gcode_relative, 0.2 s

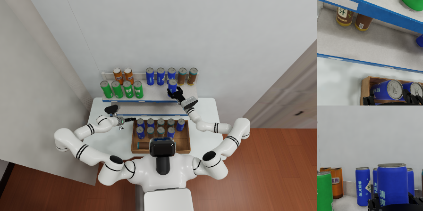R 518 -98 413, 89 46 -3, 46 -89 -1, 56. L 392 210 217, 44 -32 -84, 2 -93 36, 61. Camera -150 29 1319, 51 -2 -86, -5 -100 0

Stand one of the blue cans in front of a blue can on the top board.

T1 G91 G1 X19.6 Y18.2 Z-2.2 A0.5 B-1.3 C-6.2 S14.4
T2 G91 G1 X-3.2 Y-10.6 Z-10.9 A5.0 B-3.1 C-5.7 S62.0
